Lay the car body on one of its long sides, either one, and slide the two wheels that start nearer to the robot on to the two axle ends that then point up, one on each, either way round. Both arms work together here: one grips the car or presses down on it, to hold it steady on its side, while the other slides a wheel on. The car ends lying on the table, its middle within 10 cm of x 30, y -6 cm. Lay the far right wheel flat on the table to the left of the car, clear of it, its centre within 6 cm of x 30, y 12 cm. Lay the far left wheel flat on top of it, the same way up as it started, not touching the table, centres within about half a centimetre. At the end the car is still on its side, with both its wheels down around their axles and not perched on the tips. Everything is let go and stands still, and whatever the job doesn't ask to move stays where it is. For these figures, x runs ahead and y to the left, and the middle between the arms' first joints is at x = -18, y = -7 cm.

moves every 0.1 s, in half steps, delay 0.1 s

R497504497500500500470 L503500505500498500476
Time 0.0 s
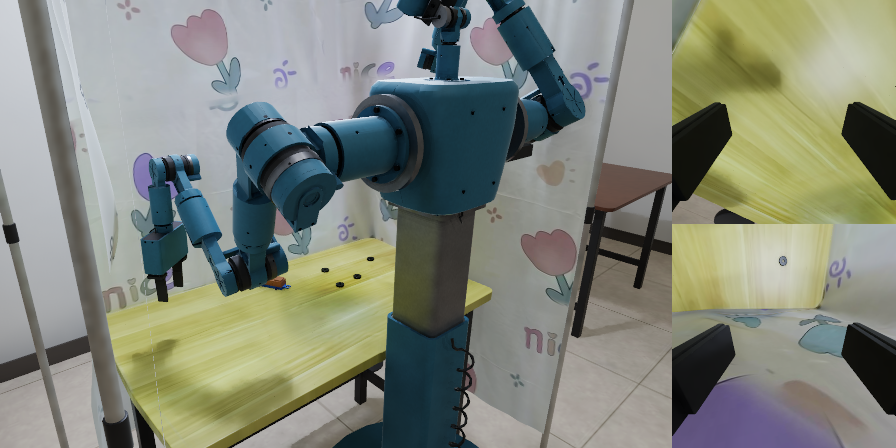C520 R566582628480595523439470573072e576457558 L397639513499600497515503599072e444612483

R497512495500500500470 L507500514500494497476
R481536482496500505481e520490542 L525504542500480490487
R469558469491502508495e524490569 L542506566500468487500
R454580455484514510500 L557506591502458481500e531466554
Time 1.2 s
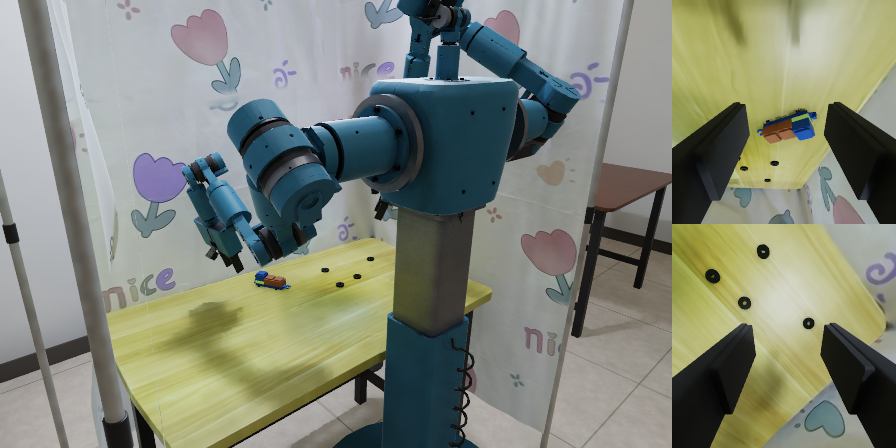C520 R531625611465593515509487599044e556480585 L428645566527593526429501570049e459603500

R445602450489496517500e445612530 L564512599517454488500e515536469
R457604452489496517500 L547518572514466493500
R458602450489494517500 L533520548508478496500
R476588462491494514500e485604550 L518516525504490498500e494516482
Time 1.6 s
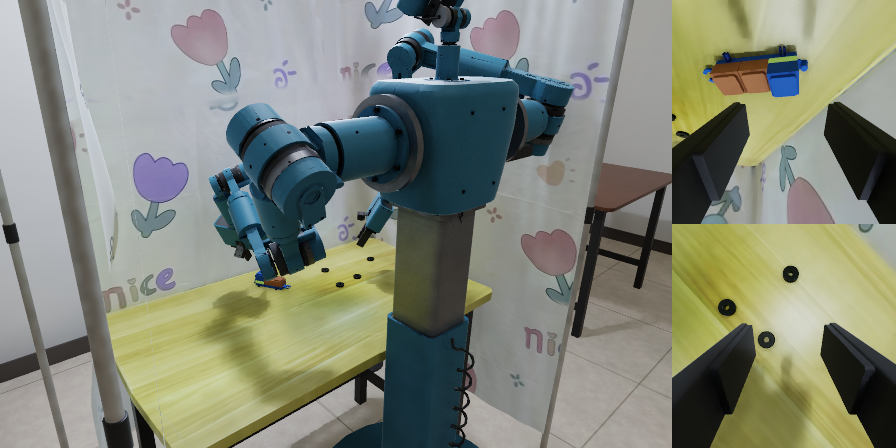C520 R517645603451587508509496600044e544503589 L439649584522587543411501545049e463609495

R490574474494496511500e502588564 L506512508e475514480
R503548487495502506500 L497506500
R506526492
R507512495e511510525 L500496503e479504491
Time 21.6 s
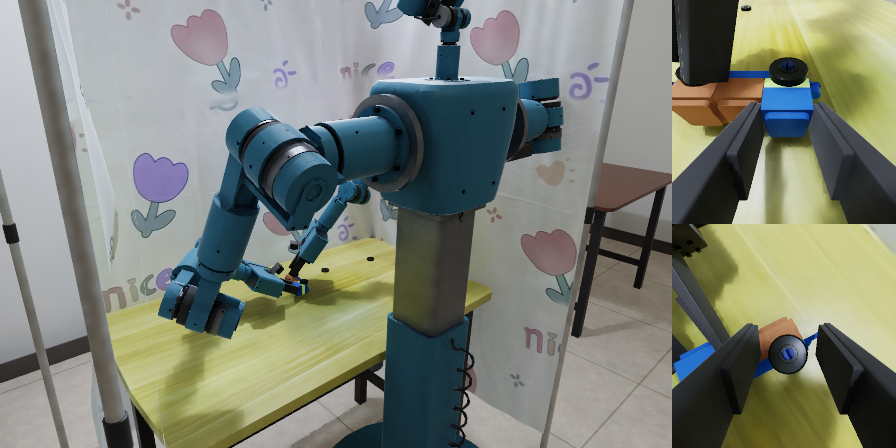C520 R465659583445583497493500600037e546534609 L468663566574550545552500415030e422614458

hold
R502492501
R503486503
R511476509501502496500
R517468514500506490500
R539482535500522474505
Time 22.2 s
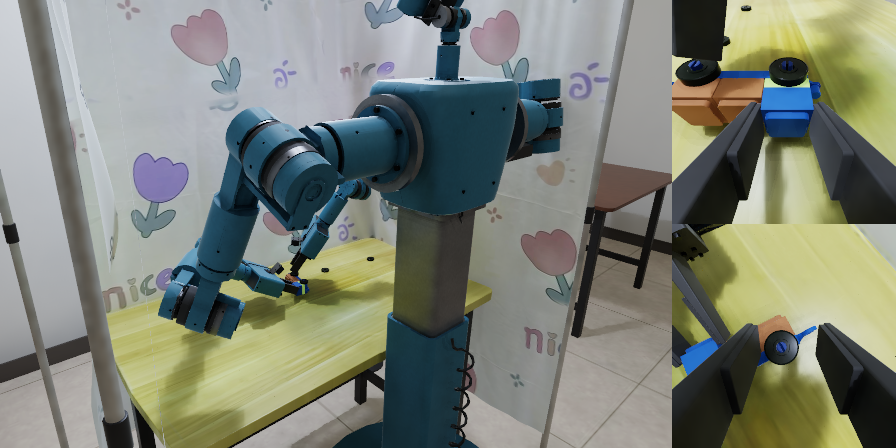C520 R467655584447585497495500600037e546529607 L468663566574550545552500415030e422614458

R560502550501538462505
R576508565500548469500
R590512577498558477500
R600518583497562487500
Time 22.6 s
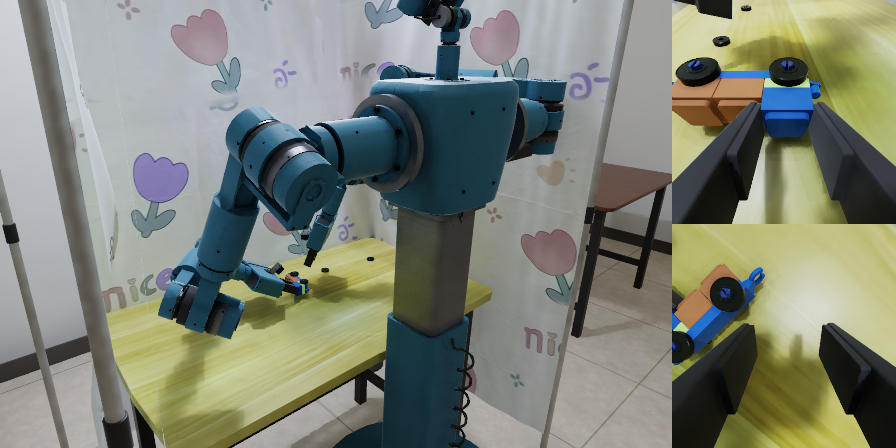C520 R481656595469595508526500596042e541517593 L468663566574550545552500415030e422614458

R599516581501562498500
R603518582503564505500
R603518582508564509500
R606520579515564513500e520524548
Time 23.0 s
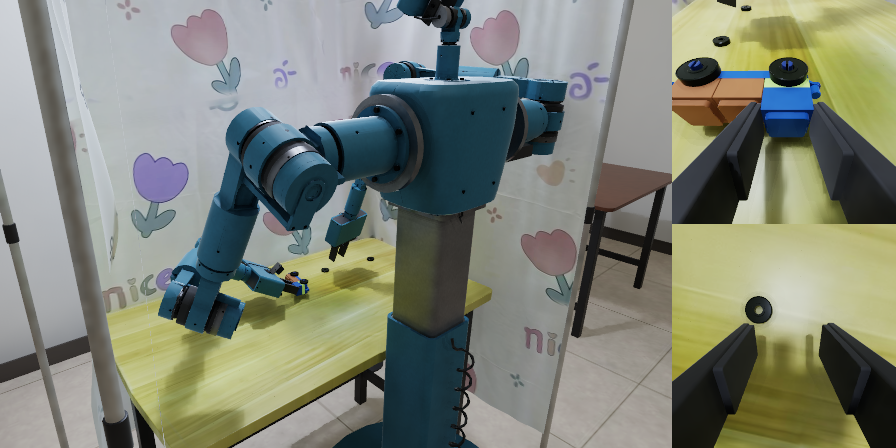C520 R502659613475594523568500573042e544516599 L468663566574550545552500415030e422614458

R607520578521564515500e512538536
R595520568523554513500
R584518559521550509500
R556512536515532504500
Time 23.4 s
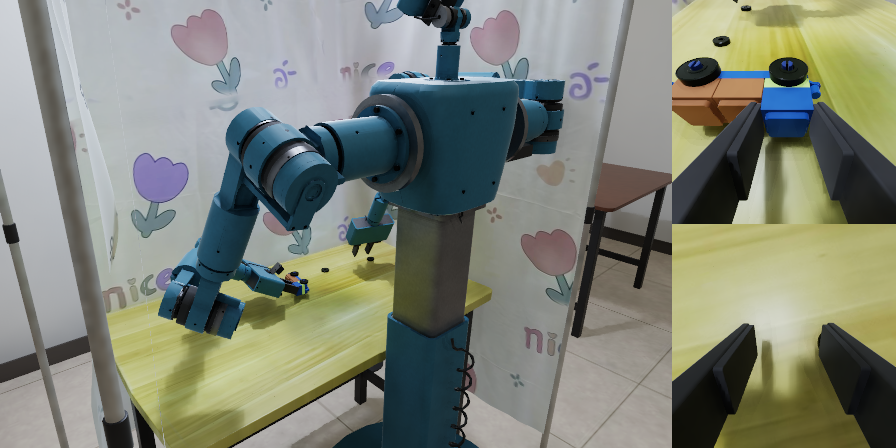C520 R523663630481586548593501536042e547523607 L468663566574550545552500415030e422614458

R530508517507516501500
R512504507503506500500e510512519
Re512508520
hold
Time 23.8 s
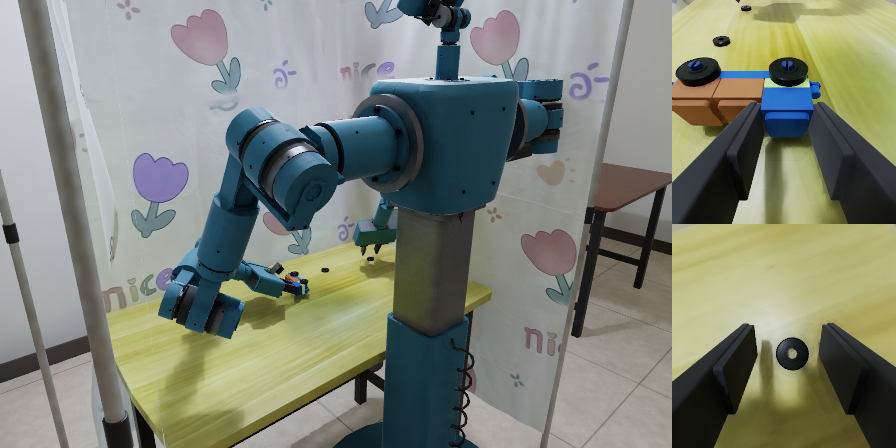C520 R529664634486583554597500525042e547527608 L468663566574550545552500415030e422614458

hold
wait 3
R500502500 L498502499501500496500
R500504500 L498504499505500491500
R502510501 L497508497512500479500
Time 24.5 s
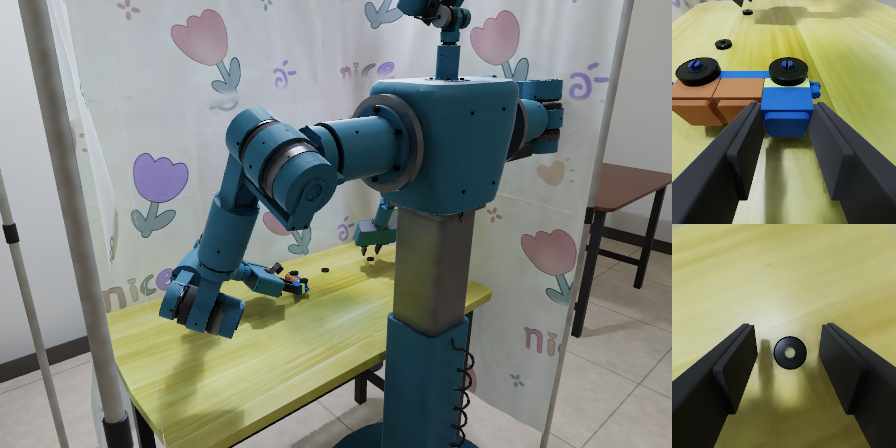C520 R529664634486583554597500525042e548528609 L468663566575548546552500415030e423615458

R503516503e515522526 L494510495520500467500
R503518500e518526528 L493508499514498473500
R504518498 L496504502508498484500
R501512498 L499500502504498493517
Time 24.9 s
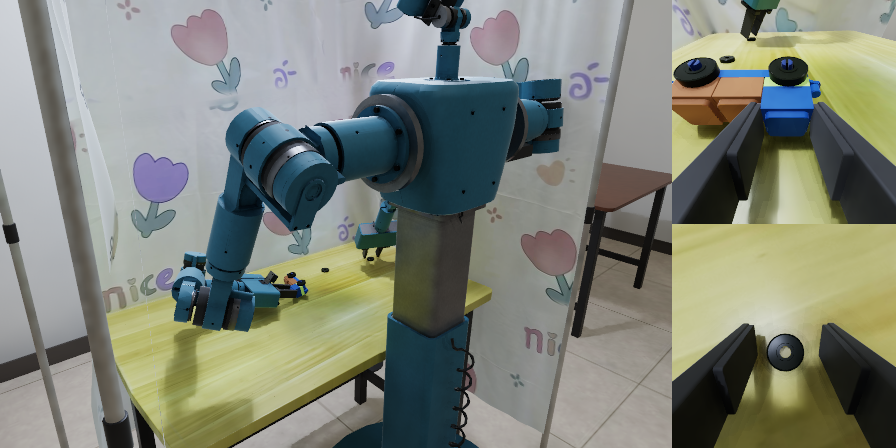C520 R530667634486583554597500525042e550532612 L468665565582529550552500415030e428617460

R500508500 L500498500500498497517
R500504500500500500474 L500500500500500500508
R500500500500500500474e507504511
R500500500500500500485e507504511
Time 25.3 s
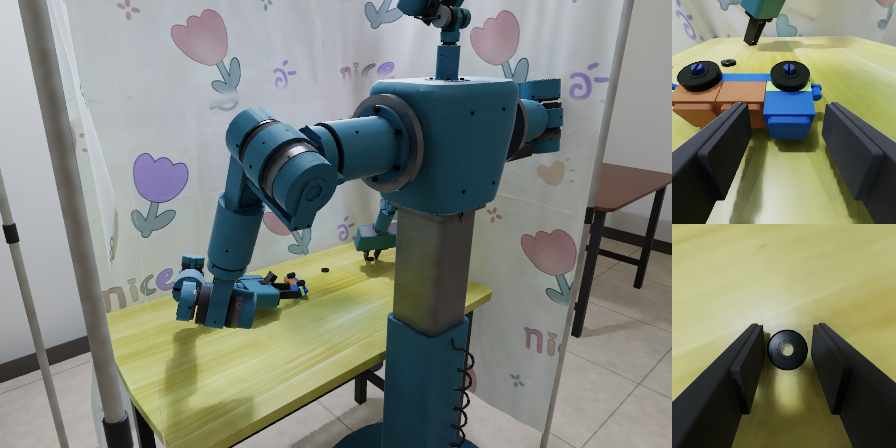C520 R529669634486583554597500525028e550533613 L467665565582527550552499415046e428617461

R502502501499502502491
R500502500500500500491
R500500500500500500491
L498500499
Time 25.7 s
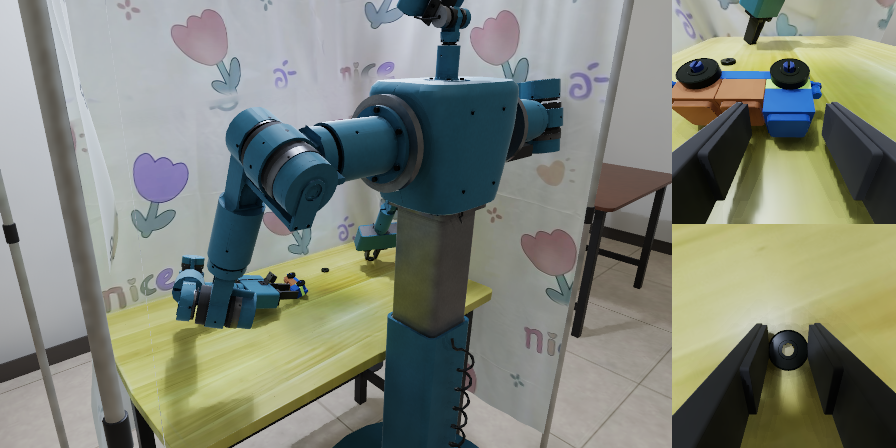C520 R530669634486583554597500525025e551534614 L467665565582527550552499415046e428617461

L497498497
L482490490499502502500
L469480485496504505500
R500494500 L460456488489512520500
R500486500e510492513 L457434493483520533500
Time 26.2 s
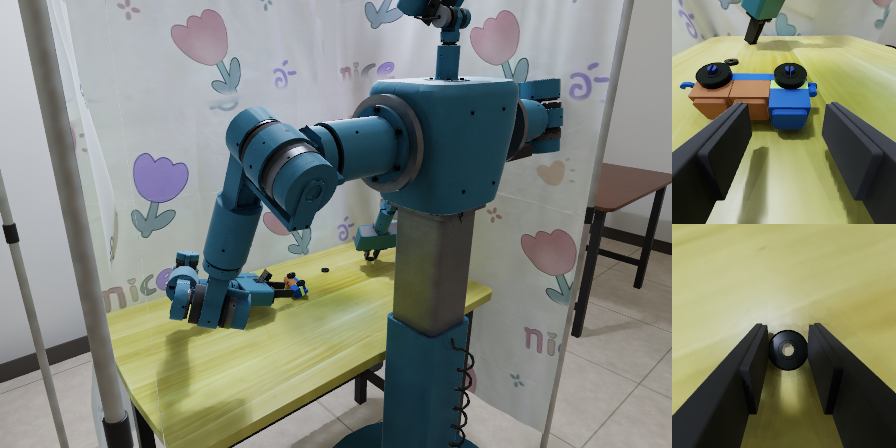C520 R530669634486583554597500525025e551533614 L463662563582531547550498414046e424613461

R489460491500494500490e510468510 L447410495482530547500e428420544
R480438483500488500490 L439394496480536556500e432394573
R449430458500468500490 L435382503484536560500
R425430433500450500490 L433382502489538561500
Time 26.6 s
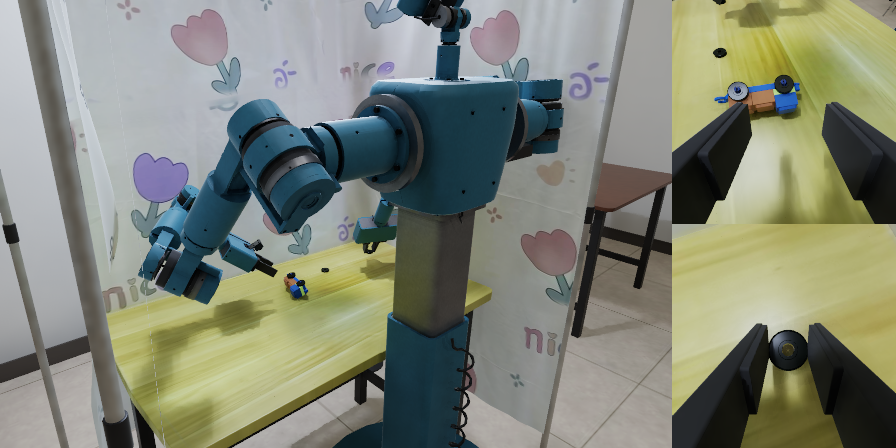C520 R526660631482583552594500533025e552526614 L452643561573565521529498404046e410596471

R408452417502440501490 L435382501493538562500
R397474408502434501490 L438380503496536561500
R395490404500432500490 L445394504500530554500e508408566
R396496406499434502490e492504488 L452408505502526548500e519438552
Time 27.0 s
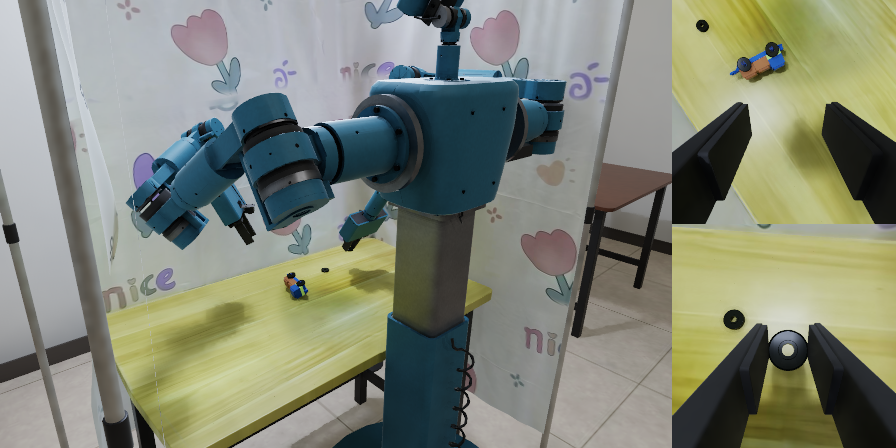C520 R506651612461583539570499572025e549518608 L438619560540592501502500400046e403569487

R397498405499434502490e492510494 L473444504501518530500
R398500403500432500490 L487470503501510514500
R397500402500432500490 L494486501501502506500e512508510
R395498404500434500490 Le515522507
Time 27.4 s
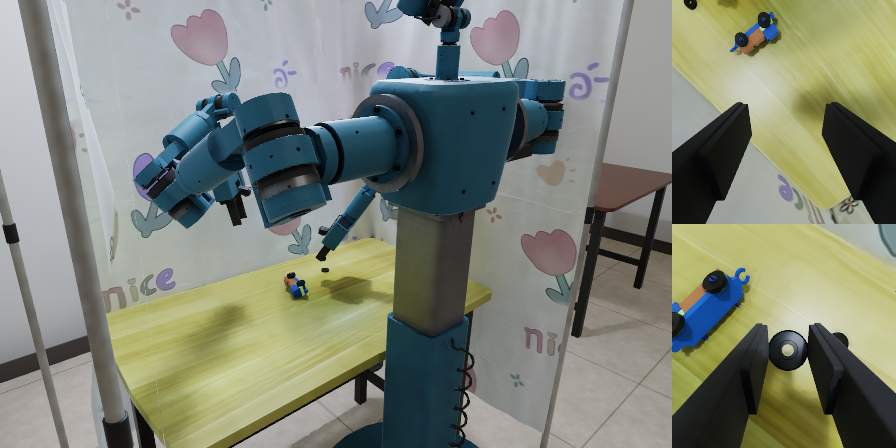C520 R484651591447584514524500597025e546520605 L433608561521598498492500400046e405561494

R397498405500434503490
R397500405500434503490
R402502409500436500490
R405500411497438500490
